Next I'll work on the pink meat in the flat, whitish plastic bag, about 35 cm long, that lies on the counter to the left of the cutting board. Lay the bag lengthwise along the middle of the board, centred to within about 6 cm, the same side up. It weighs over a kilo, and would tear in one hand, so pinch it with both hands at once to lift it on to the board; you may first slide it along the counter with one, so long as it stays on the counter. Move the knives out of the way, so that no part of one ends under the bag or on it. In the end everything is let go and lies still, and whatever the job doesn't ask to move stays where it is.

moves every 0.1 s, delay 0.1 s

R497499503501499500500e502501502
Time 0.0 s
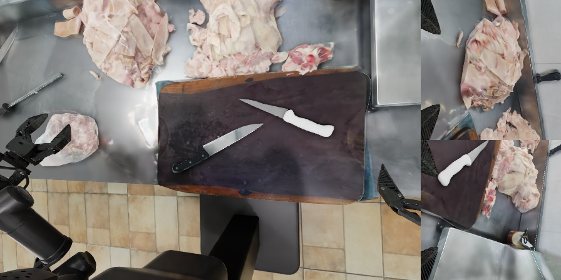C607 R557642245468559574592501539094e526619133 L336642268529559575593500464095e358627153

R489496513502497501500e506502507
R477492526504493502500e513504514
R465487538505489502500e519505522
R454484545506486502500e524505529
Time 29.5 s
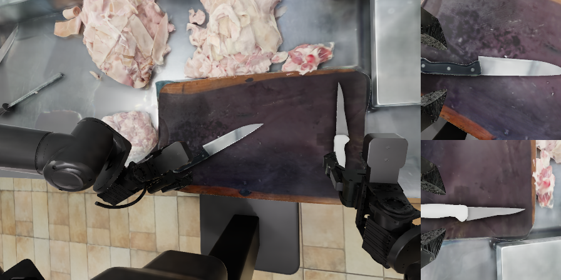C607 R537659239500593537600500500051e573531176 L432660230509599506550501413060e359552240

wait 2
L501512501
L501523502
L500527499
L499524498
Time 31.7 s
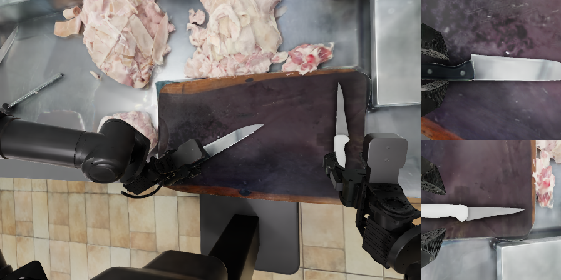C607 R537659239500593537600500500051e573531176 L433677231509599505550500413031e363563243

L499500500500501500470
L499500500
hold
L499487499
L499472499
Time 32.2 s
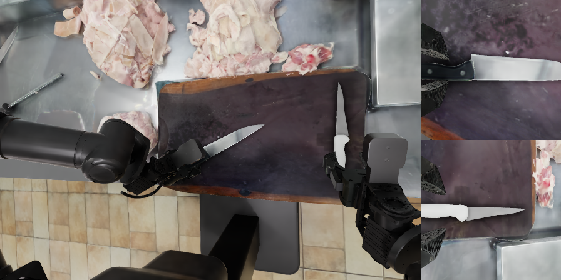C607 R537659239500593537600500500051e573531176 L433677230509599505549500413031e362562242

L494457504501499500490
L486450506
L476468508502498499490
L469487508502498499490
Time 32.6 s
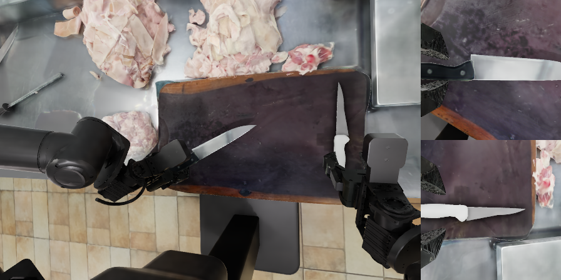C607 R537659239500593537600500500051e573531176 L428662230509600504551499414031e356552239

L463497503500497500490
L478497502
L478498502
L470500502501498500490
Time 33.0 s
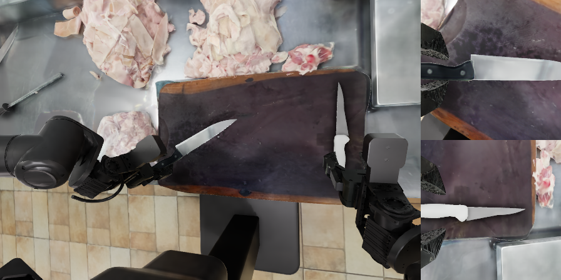C607 R537659239500593537600500500051e573531176 L416660232509599505553499415031e344550230

L464500503501496500490
L477499502
L477499503
L470500502500498500490
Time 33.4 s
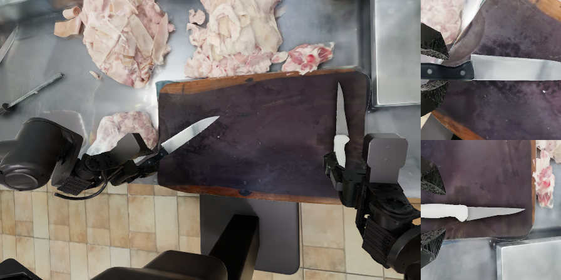C607 R537659239500593537600500500051e573531176 L404660233509599506555500417031e334551221

L465500503500496500490
L478499503
L478499503
L470500503501498500490
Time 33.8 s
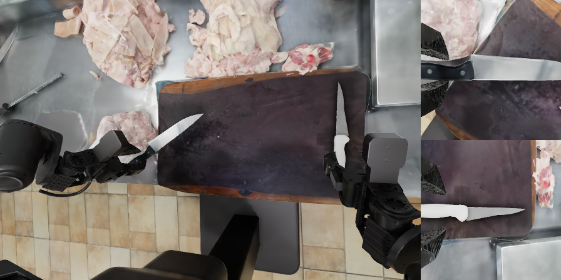C607 R537659239500593537600500500051e573531176 L393661234509599505557500418031e326553210

L465500503501496500490
L478499502
L478499503500498500490
L470500503500498500490
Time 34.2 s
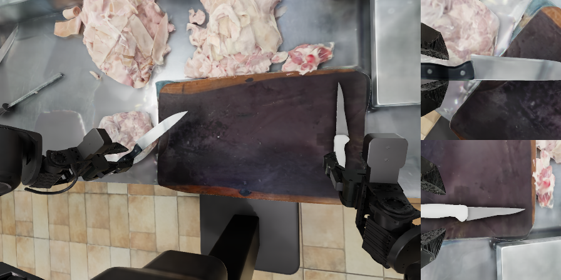C607 R537659239500593537600500500051e573531176 L381661235508599506560500420031e320556199

L465500504501496500490
L478499503
L478499503
L470499503500498499490
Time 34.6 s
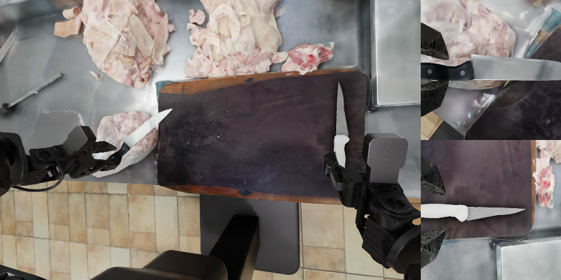C607 R537659239500593537600500500051e573531176 L369662236508600506562500421031e317561187

L466499503501496499490
L479499503
L480499502501498500490
L470500503500498500490
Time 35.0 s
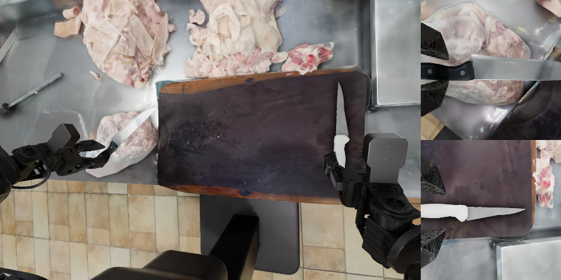C607 R537659239500593537600500500051e573531176 L357662237508599507564500423031e316568176

L466502500500497500490
L478502499
L477502499499497500490
L469500502500497500490
